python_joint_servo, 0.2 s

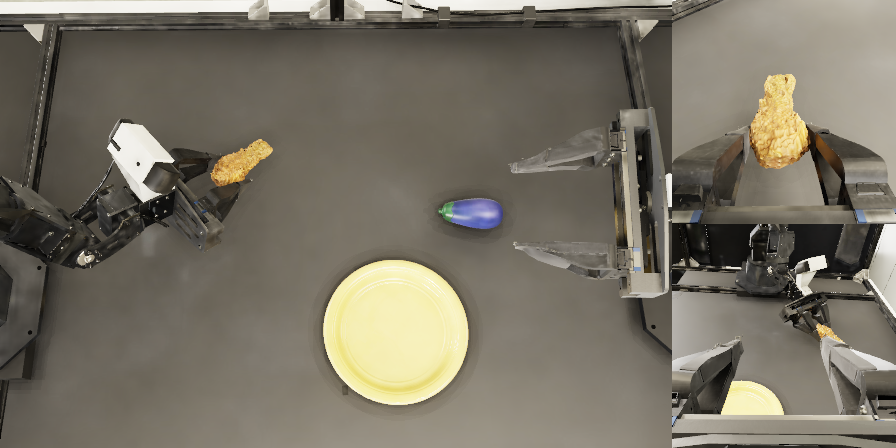R joints -4 -47 63 -1 -5 -5, 23 -158 293, 7 99 -15, 99 -5 9, 63. L joints 10 10 65 -34 -51 6, 156 136 63, 57 -69 -43, -74 -66 8, 41. Camera -160 1 784, 32 1 -95, -1 -100 -1
right.servo_j([-0.063, -0.818, 1.093, -0.011, -0.093, -0.094])
right.gripper.move(0.063)
left.servo_j([0.181, 0.170, 1.126, -0.598, -0.885, 0.099])
left.gripper.move(0.041)

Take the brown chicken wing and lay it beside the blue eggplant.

right.servo_j([-0.108, -0.721, 0.975, -0.007, 0.047, -0.137])
left.servo_j([0.223, 0.049, 1.118, -0.469, -0.768, 0.079])
left.gripper.move(0.000)
